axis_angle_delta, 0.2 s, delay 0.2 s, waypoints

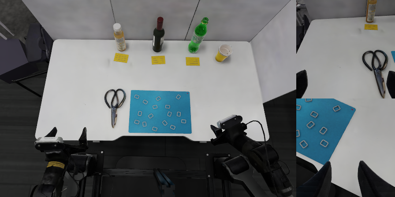R 158 -246 194, 54 26 -80, 45 -89 2, 33. L 112 327 263, 86 6 -51, 3 -100 -6, 100. Camera 40 47 912, 30 -1 -95, 2 -100 1

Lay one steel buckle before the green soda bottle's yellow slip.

right position: 3.7 11.1 -5.0; rotation: -0.32 0.40 0.86 26.5; gripper: 3.2
